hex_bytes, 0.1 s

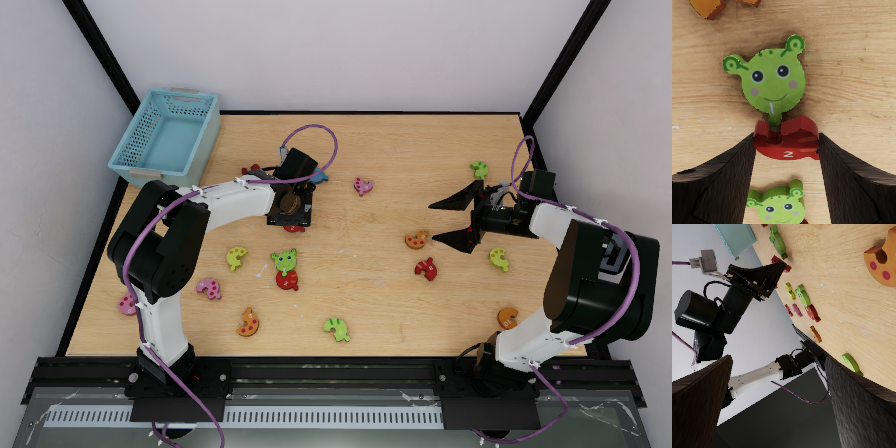R 222 716 424, -80 43 41, 21 85 -49, 76. L -104 814 482, 2 88 47, 100 1 -6, 49. Camera 849, 0 86 50, 100 0 0

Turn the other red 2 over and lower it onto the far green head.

81981C81D7517D876609F80A7FD8097FF7F87FC988
